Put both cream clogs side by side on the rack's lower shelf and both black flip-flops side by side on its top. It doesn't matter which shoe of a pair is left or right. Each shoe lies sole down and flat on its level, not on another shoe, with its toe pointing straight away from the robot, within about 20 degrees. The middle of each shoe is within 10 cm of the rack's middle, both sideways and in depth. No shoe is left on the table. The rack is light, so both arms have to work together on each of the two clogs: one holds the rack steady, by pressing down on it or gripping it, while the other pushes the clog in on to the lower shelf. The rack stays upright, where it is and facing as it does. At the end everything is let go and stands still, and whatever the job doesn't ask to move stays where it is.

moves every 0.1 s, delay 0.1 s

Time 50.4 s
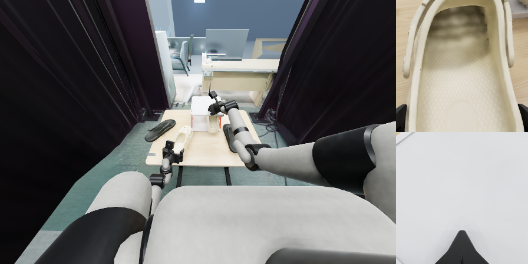C546 R521616423449557564578500563000e552581303 L474646361526531591596499473079e460609231

R506535486492501499500 L523495495502497500490
R506535486492502499500 L527496494501496501490
R506535486492502499500 L538494493502497499490
R506535486492501499500 L523496495501497499490
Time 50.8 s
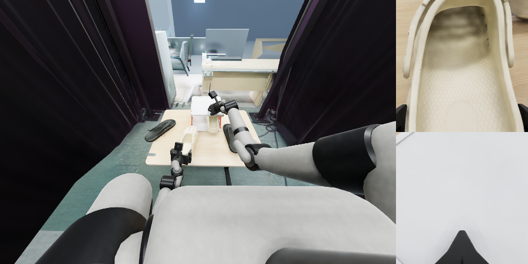C546 R521616423449557564578500563000e552581303 L484645358523530593597499476079e464610229

R506535486492501499500 L521496496501496500490
R506535486492502499500 L527496496502495500490e510500500
R507535486492502499500 L539496495502496498490e517501501
R506535486492501499500 L521499497501497500490
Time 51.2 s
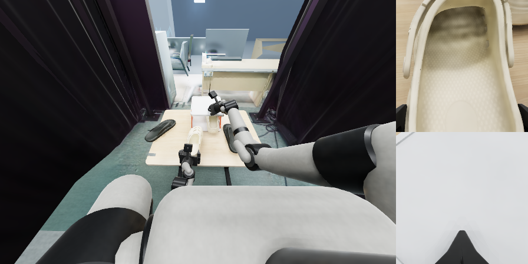C546 R521616423449557564578500563000e552581304 L496644356519528594598498481079e469610229

R506535486492501499500 L514498512501496500490
R506535486492502499500 L513499521501495500490
R506535486492502499500e501507495 L512494518e510503518
R506535486492501499500 L508492517502498500490
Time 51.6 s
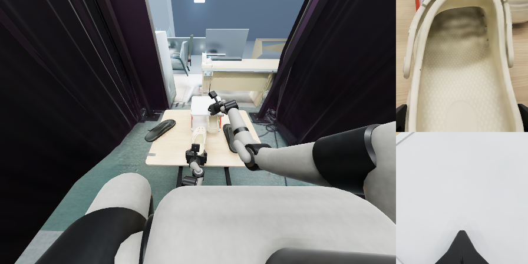C546 R521616423449557564578500563000e552581304 L503646359514529595599498486079e475611233

R506535486492501499500 L503495511
R506535486492501499500e501507495 L502496507e497500508
R507535486492502499500 L501498509500499500490
R507535486493502499500 L502497515
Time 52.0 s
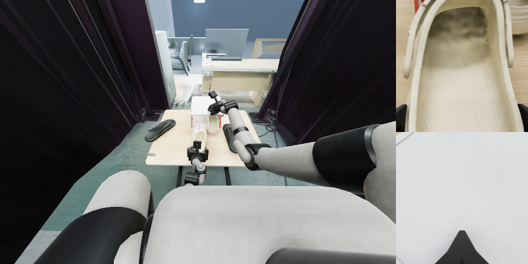C546 R521616423449557564578500563000e552581304 L504645363512528595599499488079e476612237

R507535486493501499500 L502497516500498499490
R506535486492501499500 L502494515
R507535486492502498500 L501495512
R507535486492502498500 L501496510
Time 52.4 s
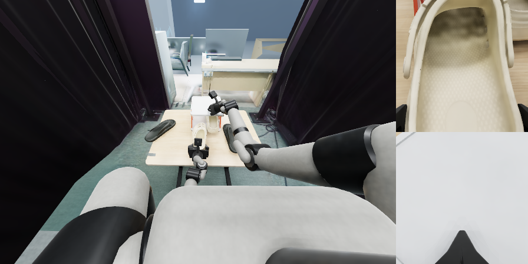C546 R521616423448557564578500563000e551581303 L505645368511528595599499489079e477612241

R507535486492501498500 L500497509
R506535486492501498500 L500497510501499500490
R507535486492501498500 L501497510
R507535486492501498500 L500496508
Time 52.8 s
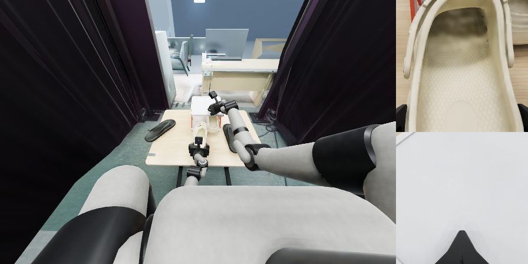C546 R521616423448557564578500563000e551581303 L506646371511529595599498489079e478612244

R507535486492502498500 L499494505
R507535486492501498500 L498495503
R507535486492501498500 L498496502
R507535486492502498500 L498496502
R507535486492502498500 L498496502
R507535486492501498500 L499497502
R506535486492501498500 L499498501
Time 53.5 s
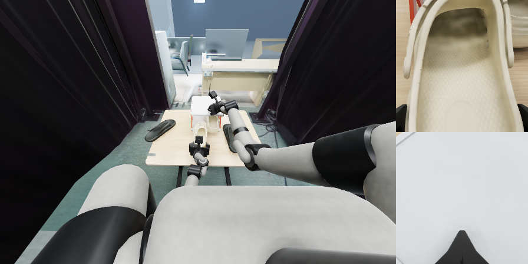C546 R521616423448557564578500563000e551581303 L506645371510528595599498490079e479612245

R507535486492501498500
R507535486492501498500
R507535486492502498500
R507535486492501498500
R507535486492501498500 L500499512
R507535486492502498500 L499499524500499500490
R507535486492502498500e501507495 L500496520e505499519
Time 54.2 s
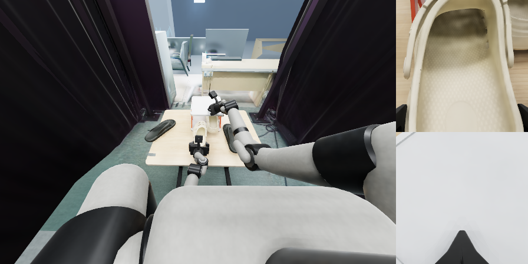C546 R521616423448557564578500563000e551581303 L505645374509528595600499490079e479612247

R507535486492501498500 L502494522e505498520
R506535486492501498500 L502499526501500501490
R507535486492501498500 L502499536500499501490
R507535486492502498500 L504498538
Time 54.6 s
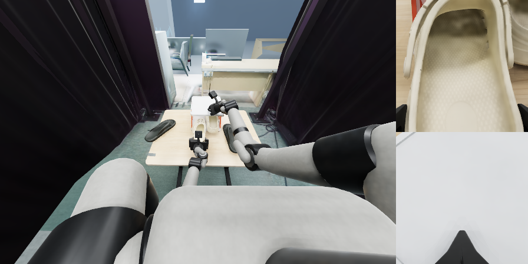C546 R521616423448557564578500563000e551581303 L505646384508528596600499492079e482611257

R507535486492502498500 L503498539500499500490
R507535486492501498500 L502500538
R507535485492501498500 L502498524e519490522
R507535486492502498500 L502497521e519490518
